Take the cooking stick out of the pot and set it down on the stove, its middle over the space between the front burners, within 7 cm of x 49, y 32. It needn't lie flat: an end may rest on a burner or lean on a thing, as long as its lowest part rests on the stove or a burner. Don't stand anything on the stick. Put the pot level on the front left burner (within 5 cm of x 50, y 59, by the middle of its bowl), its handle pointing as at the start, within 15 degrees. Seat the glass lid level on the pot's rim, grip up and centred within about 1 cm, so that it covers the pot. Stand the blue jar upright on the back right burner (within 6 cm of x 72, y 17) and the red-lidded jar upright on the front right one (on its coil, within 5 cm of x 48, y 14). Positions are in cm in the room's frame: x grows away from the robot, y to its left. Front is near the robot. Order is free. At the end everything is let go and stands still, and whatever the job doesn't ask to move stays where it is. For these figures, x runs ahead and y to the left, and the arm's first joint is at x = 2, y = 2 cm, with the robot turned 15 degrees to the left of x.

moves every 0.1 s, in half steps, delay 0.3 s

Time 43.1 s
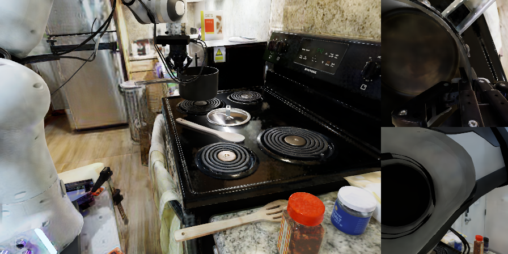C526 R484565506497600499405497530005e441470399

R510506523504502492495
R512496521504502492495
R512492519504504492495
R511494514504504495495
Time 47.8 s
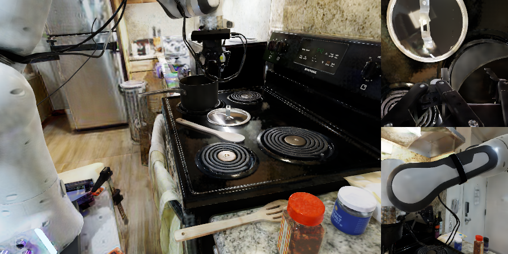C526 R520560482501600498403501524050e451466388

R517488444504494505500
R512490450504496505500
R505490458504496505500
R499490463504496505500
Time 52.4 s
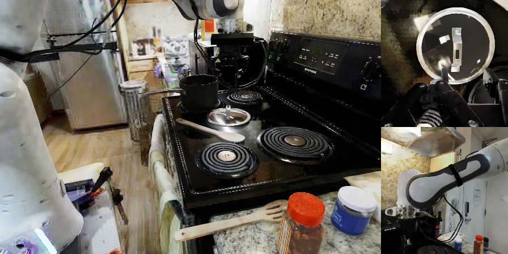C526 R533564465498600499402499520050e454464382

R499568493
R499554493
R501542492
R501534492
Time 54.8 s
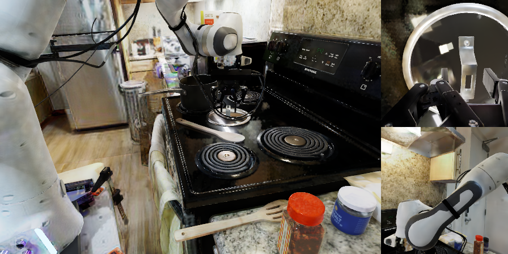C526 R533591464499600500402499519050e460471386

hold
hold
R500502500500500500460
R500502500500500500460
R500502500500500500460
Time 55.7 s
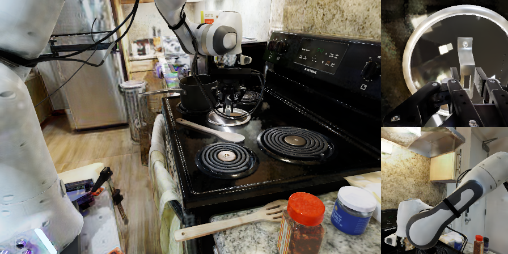C526 R533590464499600500402499520022e459471386

R508480494500500500482
R512458486500502500490
R515416481
R516376478500504500490
R509342483498504501490
R501324492498504501490
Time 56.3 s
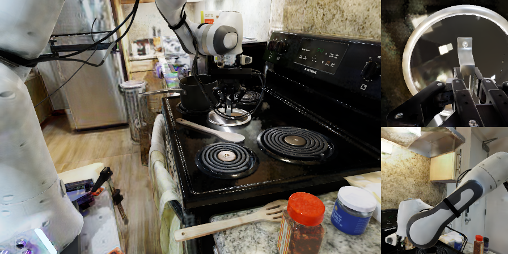C526 R533590463499600500402499520018e459471386

R496320501498504501490
R492326506501506502490
R473350534501506502490
R452374562502506503490
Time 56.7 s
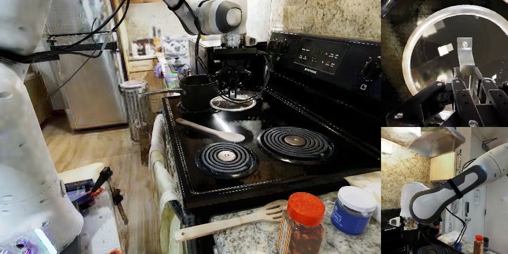C526 R536570460500600499403501523018e456464381

R436420585501504504490
R429456595501504504490
R434482594
R441494594
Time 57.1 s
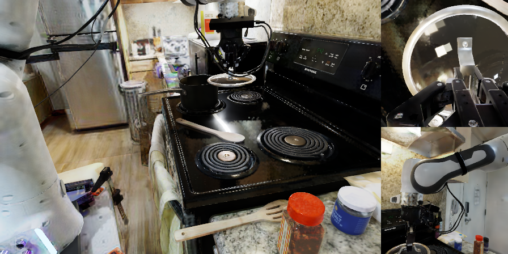C526 R535551462501600499403502526018e451459378

R448496593500504503490
R453496592
R453494592
R451492594501504502490
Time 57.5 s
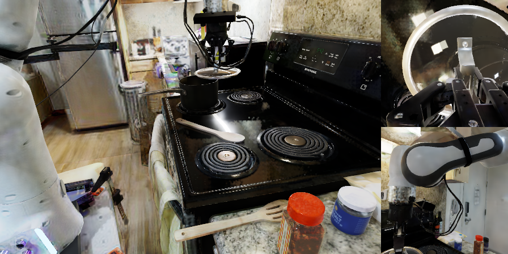C526 R522547475500600499404500528018e448460382

R449492595
R455502588
R462512578
R470518566498502501490
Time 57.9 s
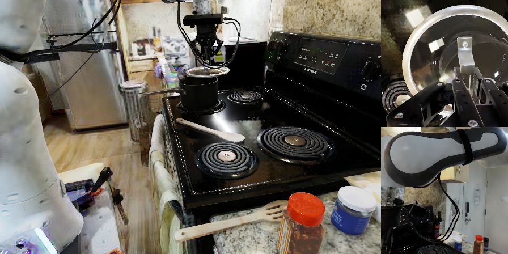C526 R514548487500600499405500530018e448464388

R479518554
R484510545
R491508535
R494508525
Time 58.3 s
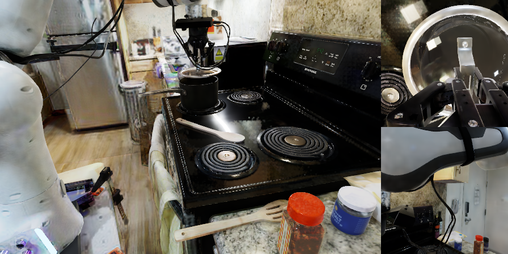C526 R507551497500600499405501531018e447468393

R497508520
R498508517
R499508518
R499508521
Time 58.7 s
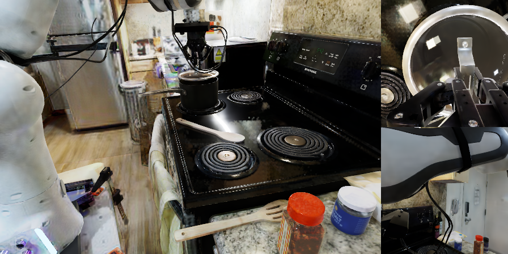C526 R505554500500600499405501531018e448470396

R499506521
R500502523
R500498523
R500494523
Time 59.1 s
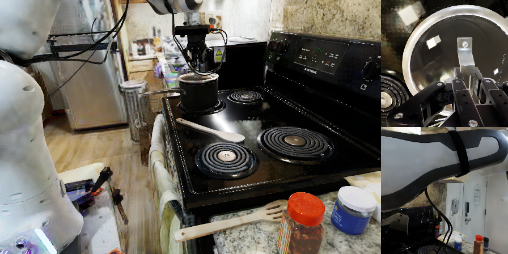C526 R505557499500600498405500532018e448471396

R499492521
R499492521
R499492521
R499492521
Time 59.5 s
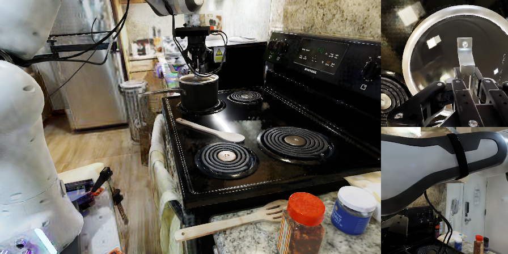C526 R505558499499600497405500532018e448472396

R499494516
R502498509
hold
hold
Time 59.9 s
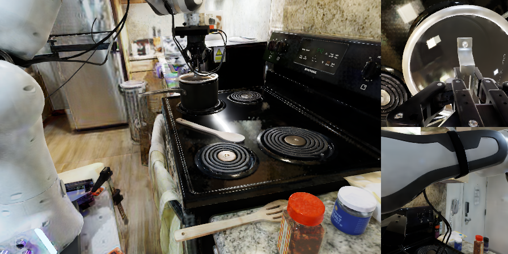C526 R505557501500600499405500531018e448472397

R499500496
R498500494
R498498494
R498498494
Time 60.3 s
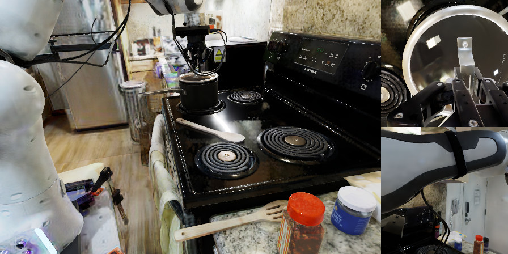C526 R505557503500600499405500531018e449473398

R498498494
R498498494
R499498496
R499498496
R500498497
R500496497
R500496497
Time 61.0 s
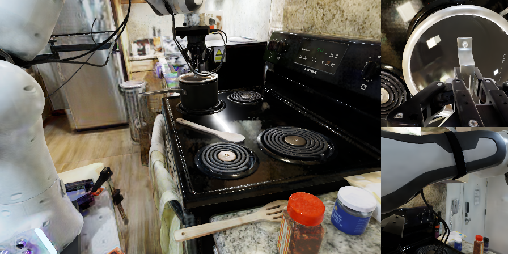C526 R505557502500600499405500531018e449473398

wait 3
R499504498
R499508498
R499512498
R499518498
R499522498
R499526498
R500524500
R500520503
R501518504
R502516506
R502514506
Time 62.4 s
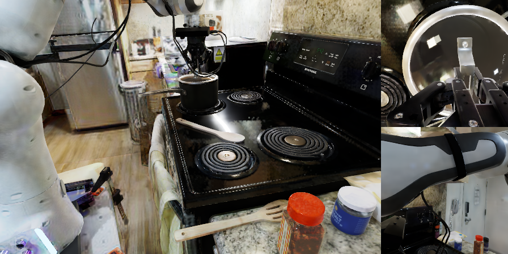C526 R505558501499600498405500531018e449473398

R502510506
R502506503
R501504502
hold
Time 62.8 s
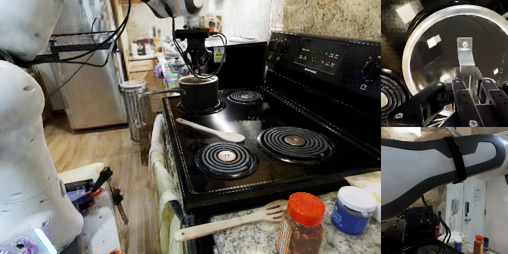C526 R505560502500600498405500531018e449473398

hold
hold
hold
R500502500500500500540
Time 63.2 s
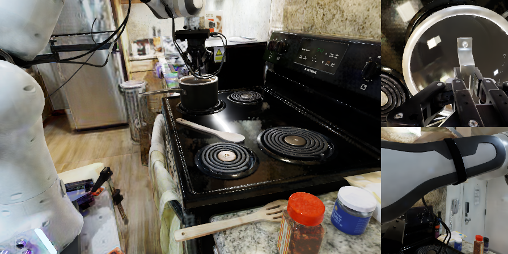C526 R505560502500600499405500531018e449473398

R500502500500500500540
R500502500500500500540
R499502498500500500540
R500476497500502500540
R501452494500502500540
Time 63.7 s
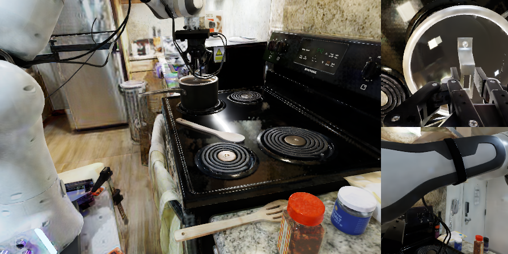C526 R505560502500600499405500531032e449473398

R506440468500508500533
R506434439500512500524
R505438415498516501515
R500460396498518501505
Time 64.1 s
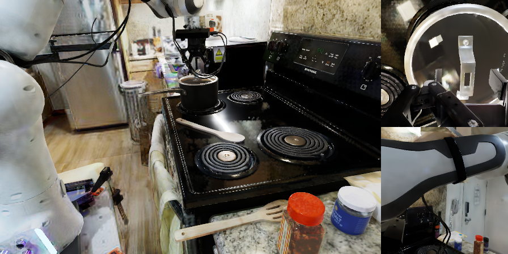C526 R506558502501600500405500532069e449473397

R496478387498520501500
R493492384501520502500
R491498406501516502500
R489498405504518502500
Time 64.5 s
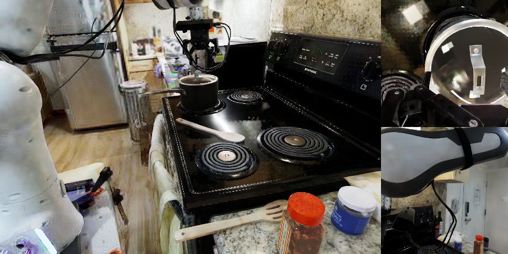C526 R509552496502600500407502537088e448467392

R491498403504520502500
R492498395504522502500
R491494413504518502500
R493492412507518502500
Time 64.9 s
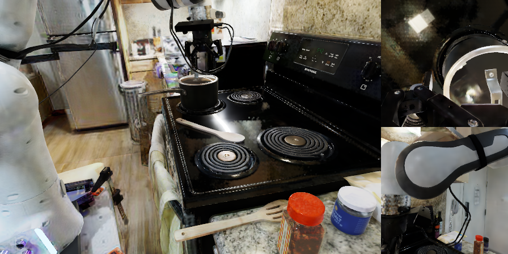C526 R512552481504600499411504545088e445459383

R493492409507520502500
R496494400507522502500
R493494419507518502500
R494492416507518502500
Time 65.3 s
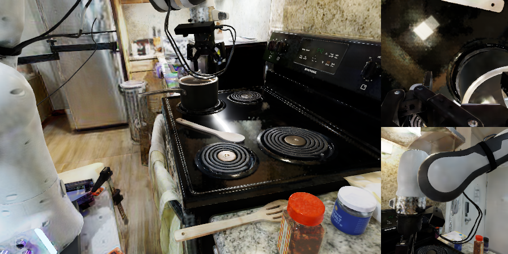C526 R514553469505600499415504553088e441453376

R494492414507520499500
R497494404507522499500
R494492424507518499500
R496492420507520502500
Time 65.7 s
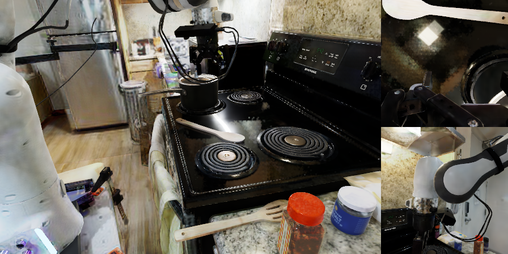C526 R516554457506600500420505559088e438449370

R496492417508520501500
R499494407508522501500
R497492424508518501500
R496492422508520501500
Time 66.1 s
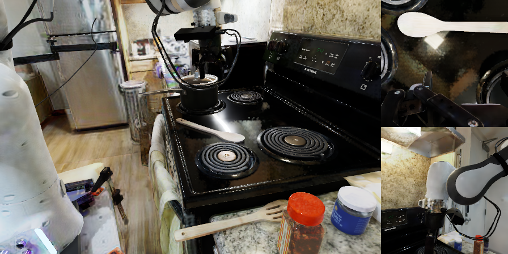C526 R517554445507600500425506566088e434446364

R497492421507520499500
R500492412507522499500
R498492428507518499500
R500490424507518499500
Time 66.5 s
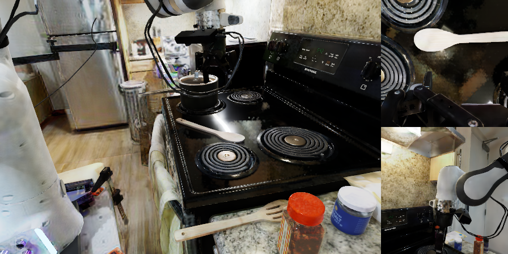C526 R519555434508600500430506571088e431444360

R502492420509520498500
R504492411509522498500
R502492428507518499500
R502492425507518499500
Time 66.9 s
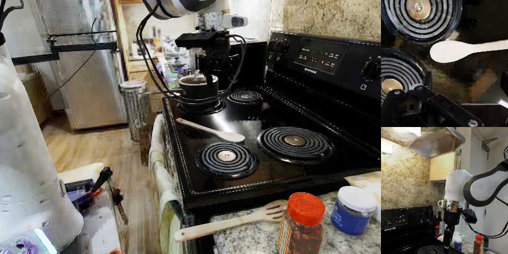C526 R521556421509600500437505578088e427443354

R503492422506520498500
R507492411508522497500
R505492428506518498500
R504490424506518498500
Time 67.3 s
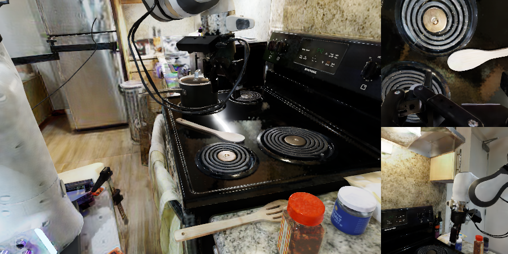C526 R522557409510600501445505583088e424442350

R507492421505518496500
R509492410506520495500
R508492425505516496500
R507492421505516496500
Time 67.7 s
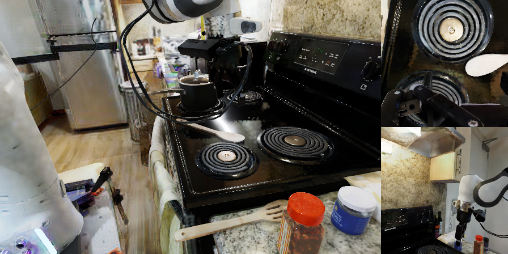C526 R524558398511599501452504588088e422441347

R508492418504516495500
R512492407504518495500
R508492425502516496500
R508492423504516495500
